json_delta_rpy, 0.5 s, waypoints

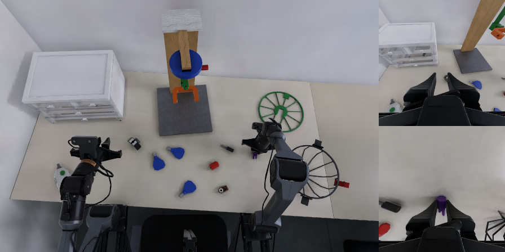R 316 -320 21, -12 0 -99, -12 -99 1, 20. L 240 302 286, 79 2 -61, 2 -100 0, 25. Camera -6 -3 1088, 37 0 -93, 6 -100 2

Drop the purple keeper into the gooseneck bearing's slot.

{"right": {"position": {"x": 13.1, "y": 3.0, "z": 36.8}, "rotation": {"roll": -0.5, "pitch": -2.9, "yaw": 0.1}, "grip": 0.00}, "left": {"position": {"x": 0.0, "y": 0.1, "z": 0.2}, "rotation": {"roll": 0.0, "pitch": -0.1, "yaw": 0.0}}}
